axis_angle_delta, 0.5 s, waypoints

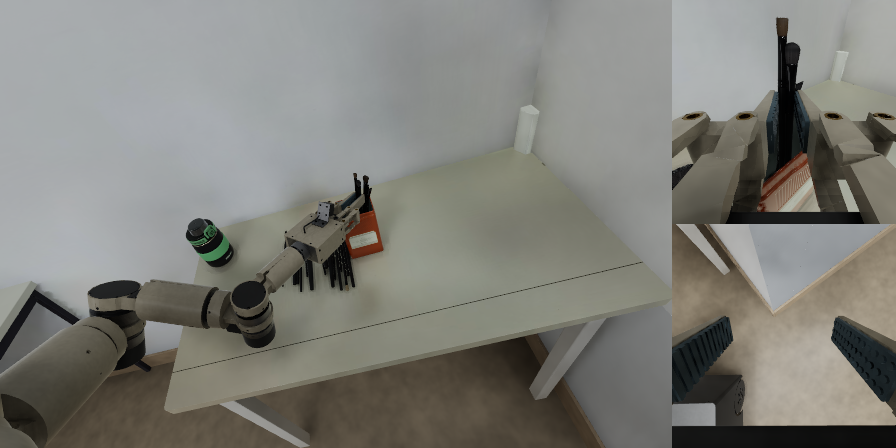R 449 -434 -202, 41 -2 -91, -1 -100 2, 76. L 710 339 159, 97 -7 -22, -7 -100 0, 13. Base. Head 32 50. Camera 297 22 624, 51 49 -70, 47 -85 -25

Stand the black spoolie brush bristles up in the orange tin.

right position: 0.0 0.0 0.0
left position: 0.0 0.0 -0.2; gripper: 3.3
base: 0.0 0.0 0.0
head: -0.2 0.1
